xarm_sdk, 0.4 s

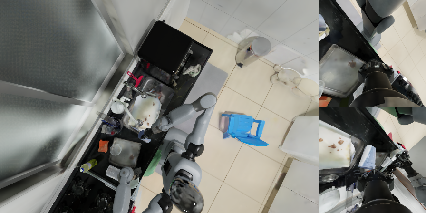R 359 -53 286, 32 70 -63, -56 68 47, 6. L 243 223 233, -24 16 -96, -74 61 29, 36. Camera 310 -274 1572, 4 -7 -100, -87 -50 0
right.set_servo_cartesian([359.4, -53.0, 286.1, 143.4, 37.9, -165.0])
right.set_gripper_position(46)
left.set_servo_cartesian([243.0, 222.8, 233.1, 163.3, -1.2, -128.9])
left.set_gripper_position(302)

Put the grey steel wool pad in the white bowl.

right.set_servo_cartesian([353.7, -0.9, 292.0, 151.8, 50.3, -148.8])
right.set_gripper_position(0)
left.set_servo_cartesian([247.8, 257.9, 236.4, 167.6, -2.7, -121.1])
left.set_gripper_position(0)
